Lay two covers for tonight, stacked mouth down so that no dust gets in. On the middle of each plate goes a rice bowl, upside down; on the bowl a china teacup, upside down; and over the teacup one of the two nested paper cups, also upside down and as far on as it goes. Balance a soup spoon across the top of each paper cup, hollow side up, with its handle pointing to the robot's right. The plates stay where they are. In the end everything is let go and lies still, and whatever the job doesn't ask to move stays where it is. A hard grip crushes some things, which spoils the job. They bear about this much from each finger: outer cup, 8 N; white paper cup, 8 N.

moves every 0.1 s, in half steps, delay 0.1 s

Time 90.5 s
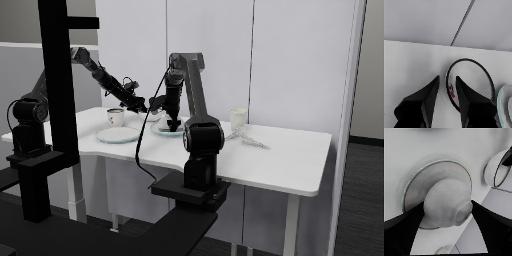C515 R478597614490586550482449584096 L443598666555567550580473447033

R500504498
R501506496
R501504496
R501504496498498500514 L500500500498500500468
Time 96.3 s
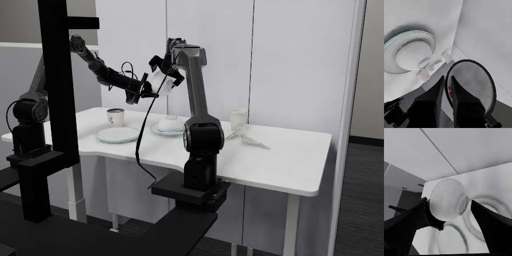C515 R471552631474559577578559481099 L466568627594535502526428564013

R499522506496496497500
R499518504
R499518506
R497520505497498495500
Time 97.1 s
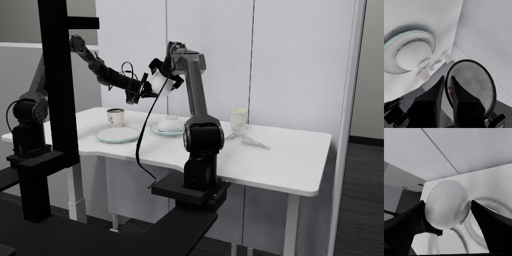C515 R471555634473559576579559482099 L466568627594535502526428564013

R496516499502492502500
R497510495505490507500
R499506494510486510500
R500498492514484513500
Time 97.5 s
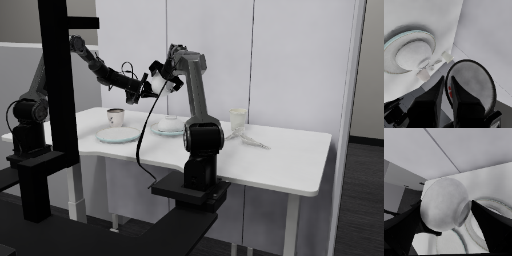C515 R470557634469557576577562485099 L466568627594535502526428564013

R500492492516484513500
R500492492514486511500
R497494493511488508500
R497496493507490506500
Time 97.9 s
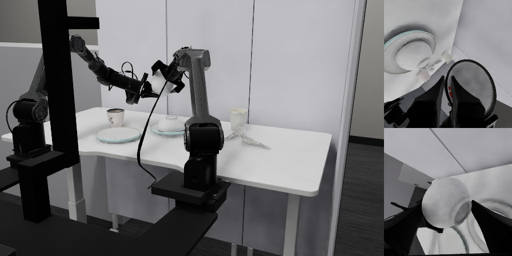C515 R470556633459548577572569495099 L466568627594535502526428564013

R497500495504494503500
R497502495
R497502495
R497502495
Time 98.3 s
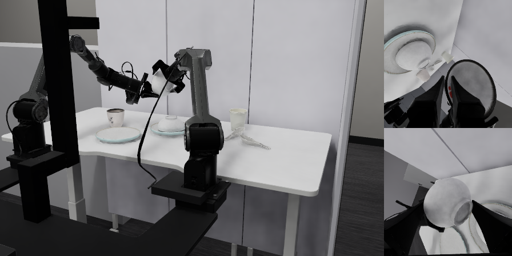C515 R470555633456545577570571498099 L466568627594535502526428564013

R497504495501498496471
R497504495500498498471
R496502497500498498473
R496502497500498498473
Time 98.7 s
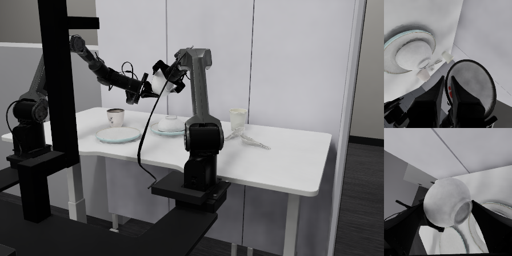C515 R470555633456545578570571499097 L466568627594535502526428564013

R496502497500498498473
R496502497
R496502499
R496500499
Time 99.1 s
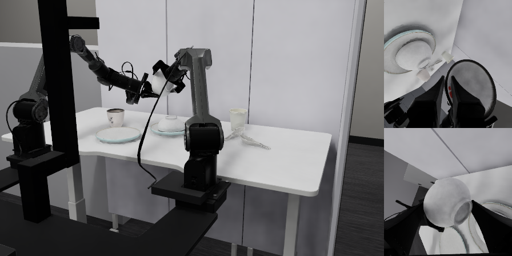C515 R470555633456545578570571499097 L466568627594535502526427564013

hold
L498500500500498500528
L498500500500498500528
L498500500500498500521
hold
R502496502 L498506500
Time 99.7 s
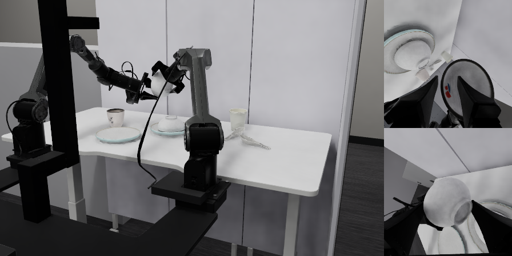C515 R469556632455546577572569500097 L466568627594535503525427564039

R504496503 L498506500
R504496503 L498506500
R504496503 L494502501
R504496503 L490500500
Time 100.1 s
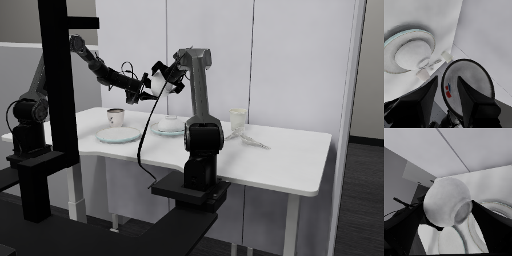C515 R469556632455546576572570500097 L466568627594535502525427564039

R497506495502494490490 L469490500
R492516490504486478490 L451484500
R478534479508472461490 L430482504507502506500
R462550466511460445490 L420486502514504513500
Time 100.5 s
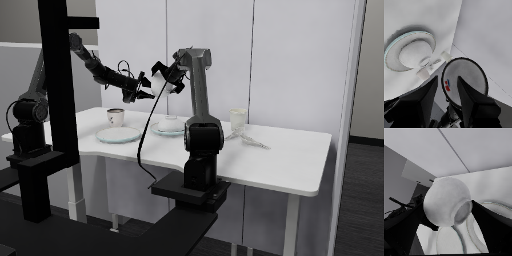C515 R469557632455547576575566503097 L461566627594535504524427564039

R444560452511450437490 L418496510529506526500
R430560445511444435490 L421506517541506537500
R421548437513438437490 L423514525552506547500
R417538434515436438490 L424518534559506553500
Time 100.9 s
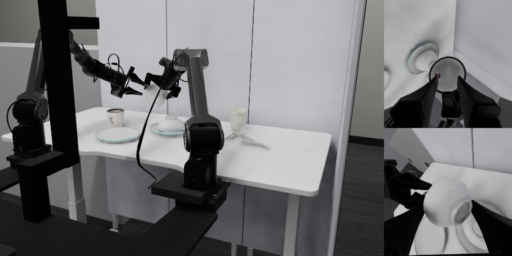C515 R461566625453558567588539527097 L449564629589545509535422551039

R420534431516436440490 L421518535562510555500
R424528430518436440490 L422518533562512557500
R432526431520436443490 L418518530559514559540
R442526435520436443490 L419518528559514561540
